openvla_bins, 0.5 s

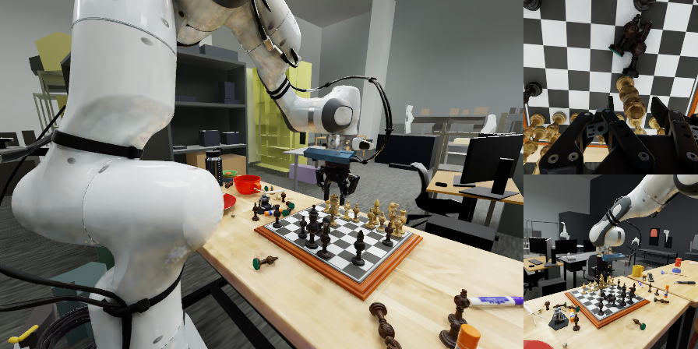R 236 83 705, 0 97 25, -66 -19 73, 52. Camera 370, 0 -97 -25

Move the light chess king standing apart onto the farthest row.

129 128 129 128 128 127 36
